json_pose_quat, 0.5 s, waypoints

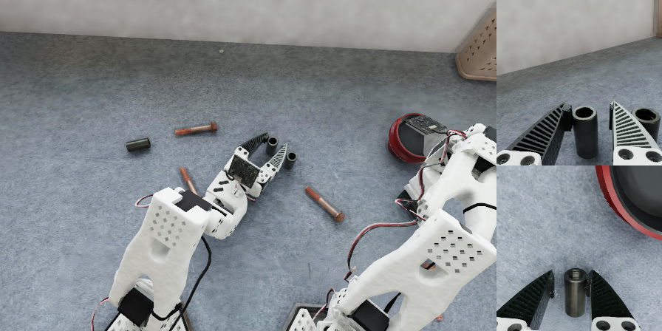R 191 -274 16, -12 8 -99, 37 -92 -12, 17. L 266 -49 34, 86 -50 -5, -50 -86 -6, 26. Camera 42 -2 451, 41 -1 -91, 3 -100 2
{"right": {"position": [0.191, -0.274, 0.016], "rotation": [0.051, -0.979, -0.192, 0.049], "gripper": 0.017}, "left": {"position": [0.266, -0.049, 0.034], "rotation": [0.161, 0.695, -0.208, 0.669], "gripper": 0.026}}

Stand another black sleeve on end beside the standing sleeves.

{"right": {"position": [0.198, -0.262, 0.038], "rotation": [0.018, -0.982, -0.186, 0.023], "gripper": 0.000}, "left": {"position": [0.269, -0.040, 0.065], "rotation": [0.154, 0.704, -0.204, 0.662]}}
